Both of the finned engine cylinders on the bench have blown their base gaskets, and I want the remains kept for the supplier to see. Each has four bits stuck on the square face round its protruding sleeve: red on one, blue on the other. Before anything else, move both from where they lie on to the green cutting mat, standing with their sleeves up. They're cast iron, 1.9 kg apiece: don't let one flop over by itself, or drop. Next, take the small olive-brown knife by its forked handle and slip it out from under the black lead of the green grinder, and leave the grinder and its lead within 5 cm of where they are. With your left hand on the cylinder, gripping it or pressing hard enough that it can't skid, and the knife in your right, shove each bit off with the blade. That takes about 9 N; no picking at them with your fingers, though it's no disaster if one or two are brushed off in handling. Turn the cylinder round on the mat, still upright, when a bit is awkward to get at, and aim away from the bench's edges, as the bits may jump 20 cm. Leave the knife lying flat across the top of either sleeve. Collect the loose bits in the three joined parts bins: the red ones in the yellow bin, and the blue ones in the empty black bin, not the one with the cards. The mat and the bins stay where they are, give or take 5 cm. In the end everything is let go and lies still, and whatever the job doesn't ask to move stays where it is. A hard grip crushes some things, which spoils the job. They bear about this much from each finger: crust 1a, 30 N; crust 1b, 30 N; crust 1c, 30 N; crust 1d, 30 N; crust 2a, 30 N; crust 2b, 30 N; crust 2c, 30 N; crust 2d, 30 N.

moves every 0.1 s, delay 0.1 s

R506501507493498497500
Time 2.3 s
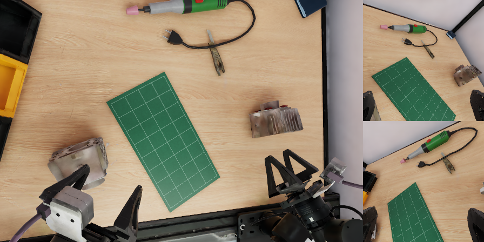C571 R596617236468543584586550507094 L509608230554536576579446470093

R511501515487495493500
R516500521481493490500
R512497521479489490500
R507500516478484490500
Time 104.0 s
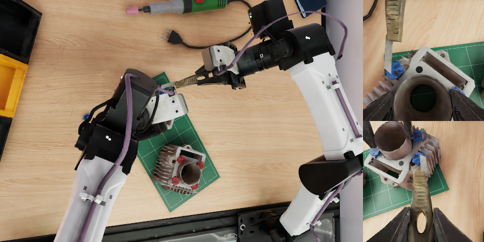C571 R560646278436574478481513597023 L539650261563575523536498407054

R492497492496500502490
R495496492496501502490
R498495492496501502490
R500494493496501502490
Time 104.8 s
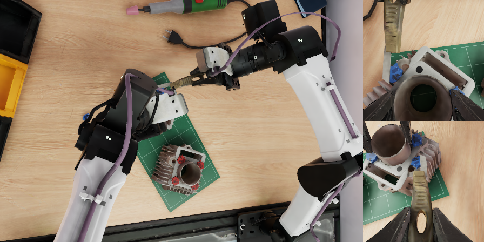C571 R558647278436573478481513597023 L539650261563575523536498407054

R500494494496500502490
R500494496
R499495498
R498495498
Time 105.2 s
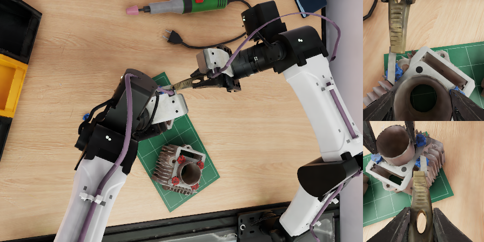C571 R559646277436573476481516597023 L539650261562575523536498407054

R498495498
R498495498
R498496498
R499499502
R499501505503500500490
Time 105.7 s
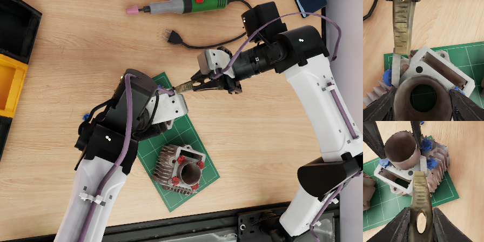C571 R558645275434570473481520596023 L539650261562575523536498407054

R500501506504500499490
R500502505504500499490
R500502505503500499490
R501502505503500499490
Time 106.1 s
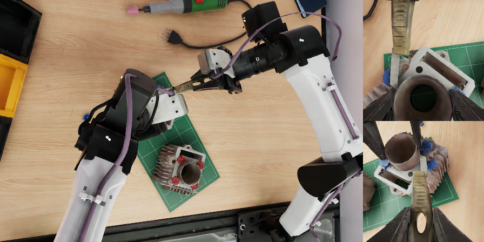C571 R558645275434570474481518597023 L539650261562575523536498407054

R501502503
R501502502
R501502501
R502502501
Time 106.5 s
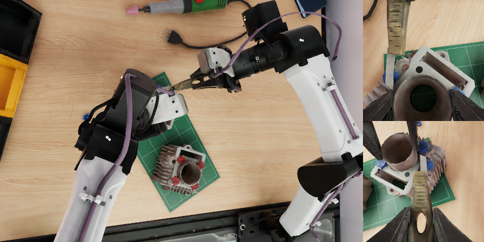C571 R558645276434571475481516597023 L539650261562575523536498407054

R502502500
hold
hold
hold
